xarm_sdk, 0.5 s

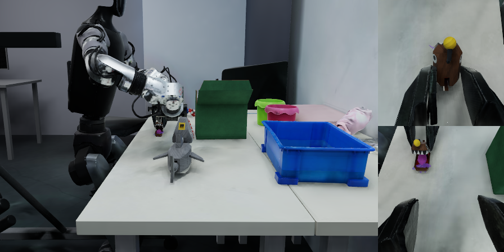R 226 -102 73, -10 81 -57, 99 12 -1, 61. L 175 18 37, 0 -64 -77, -100 0 0, 26. Camera 307 -1138 272, -2 98 -20, 100 2 0
right.set_servo_cartesian([225.9, -101.7, 73.1, -179.1, -55.1, 95.9])
right.set_gripper_position(648)
left.set_servo_cartesian([175.2, 17.7, 36.9, 179.8, -39.6, -89.7])
left.set_gripper_position(276)

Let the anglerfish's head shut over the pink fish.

right.set_servo_cartesian([229.1, -101.9, 75.5, -180.0, -55.3, 96.3])
right.set_gripper_position(653)
left.set_servo_cartesian([173.0, 17.0, 28.9, 179.9, -22.7, -88.9])
left.set_gripper_position(447)
